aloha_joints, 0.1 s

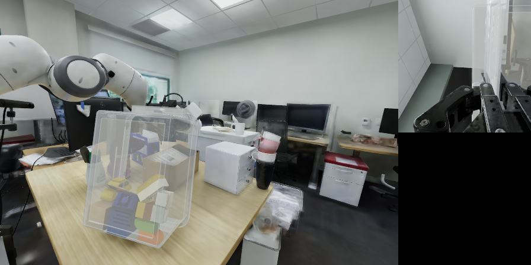R joints -2 61 -8 -55 -58 28 34, 455 -221 309, -94 -28 21, -20 -7 -98, 13. Camera 130 -592 351, 81 56 -18, 57 -82 4
[-0.035, 1.067, -0.133, -0.965, -1.006, 0.489, 0.592, 0.14]

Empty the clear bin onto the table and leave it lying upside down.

[-0.030, 1.084, -0.148, -1.011, -1.034, 0.476, 0.587, 0.00]
